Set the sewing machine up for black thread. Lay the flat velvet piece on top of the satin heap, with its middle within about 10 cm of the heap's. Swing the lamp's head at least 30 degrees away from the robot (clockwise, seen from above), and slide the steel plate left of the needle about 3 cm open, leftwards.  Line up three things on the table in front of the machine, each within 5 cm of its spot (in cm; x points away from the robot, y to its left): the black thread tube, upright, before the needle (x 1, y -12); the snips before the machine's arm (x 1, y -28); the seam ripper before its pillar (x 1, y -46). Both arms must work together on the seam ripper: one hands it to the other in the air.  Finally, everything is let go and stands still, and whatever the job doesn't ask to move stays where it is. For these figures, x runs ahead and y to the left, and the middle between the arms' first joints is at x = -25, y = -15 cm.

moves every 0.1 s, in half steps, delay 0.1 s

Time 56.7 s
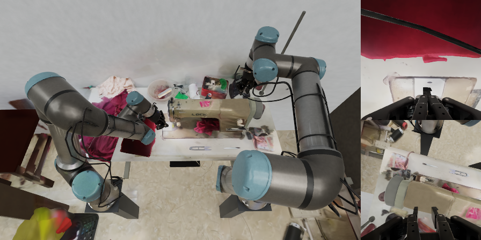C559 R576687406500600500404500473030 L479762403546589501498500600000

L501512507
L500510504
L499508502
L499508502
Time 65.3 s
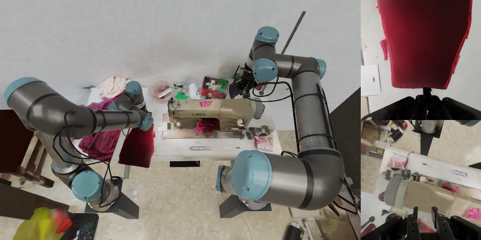C559 R575687406499600500404500473030 L441764412500600500401500511000

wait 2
R480504477500504504500 L501474507
R460508455501508512500 L502450510
R426516416500514522500 L494408512
R398522383502520532500 L486376515503500499500
R374528358503524539500 L467348512505500498500
R360530342503526544500 L448328510510500498500
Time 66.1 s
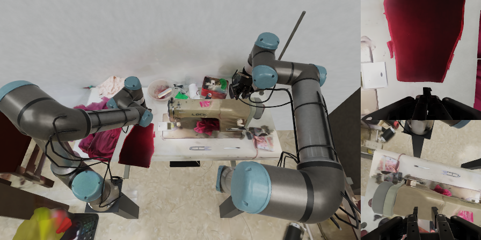C559 R566689396490599501403490479030 L441753414500600501401500511000

R349538338503528547500 L430318505513500497514
R341544341502530548500 L414314501514502498500
R332556350502530548500 L393324500514502498516
R326566361502530548500 L377334496516502499516
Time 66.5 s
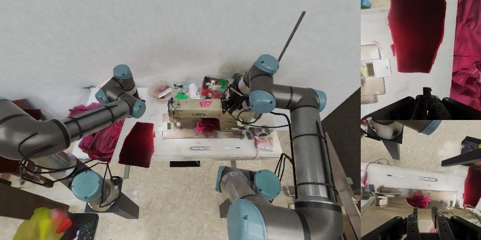C559 R551693379474596504404474489030 L434734415501600505401500511004

R321578376504530549500 L361358495514502498524
R316586389504530549500 L353380493514500498519
R312596403503530551500 L351402490513500500534
R309600412503530551500 L351420490512500499533
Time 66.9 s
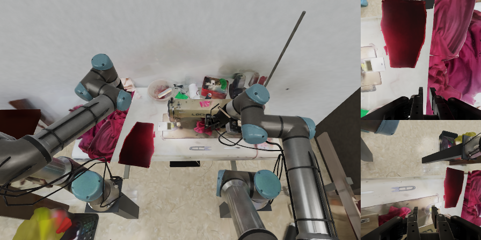C559 R529702364456589511410456500030 L419716414502599511401501512021

R309604417503530551500 L353432489512500499539
R315602422502528548500 L355440490512500499532
R354580433501522538500 L392456492507500499522
R362576437502520537500 L396458492507500499530
